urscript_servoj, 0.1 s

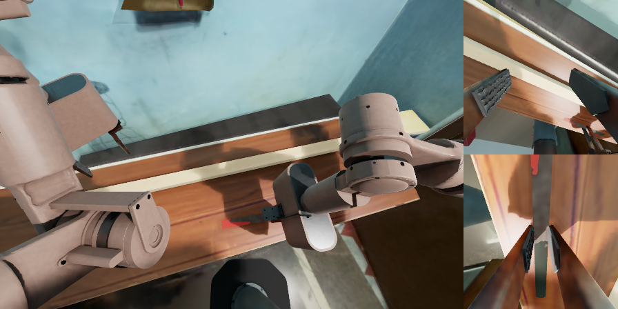R joints -35 102 13 -75 47 92 -19, 317 4 25, 9 9 -99, 98 15 10, 19. L joints -128 -107 84 -104 25 139 -28, 423 410 139, 0 -2 -100, 65 -76 1, 82. Camera 214 134 524, 50 -3 -87, -2 -100 2
servoj([-0.6032, 1.7848, 0.2229, -1.3091, 0.8253, 1.6088, -0.3342]) # right
rq_move(196) # right
servoj([-2.2339, -1.8669, 1.4706, -1.8094, 0.4309, 2.4276, -0.4924]) # left
rq_move(0) # left

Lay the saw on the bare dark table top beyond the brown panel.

servoj([-0.5953, 1.7847, 0.2277, -1.3185, 0.8322, 1.6198, -0.3301]) # right
rq_move(255) # right
rq_move(4) # left
